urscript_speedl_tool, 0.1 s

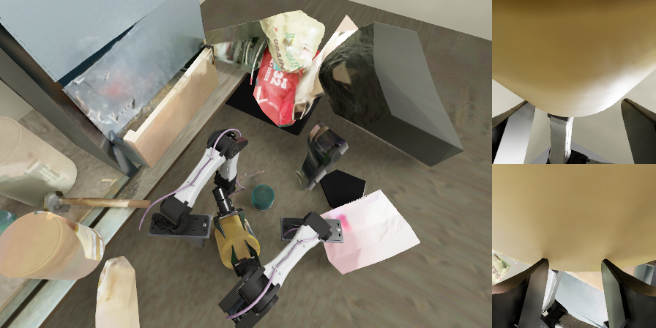R -36 1023 152, -31 51 80, -93 2 -38, 52. L -62 1031 215, 34 48 -81, 93 -3 37, 84. Camera 1234, -1 89 46, 100 1 0

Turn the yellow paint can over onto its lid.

speedl(in_tool([0.000, 0.000, 0.000, 0.00, 0.00, 0.00]), a=5) # right
rq_move(101) # right
speedl(in_tool([0.000, 0.000, 0.000, 0.01, 0.03, -0.02]), a=5) # left
rq_move(6) # left
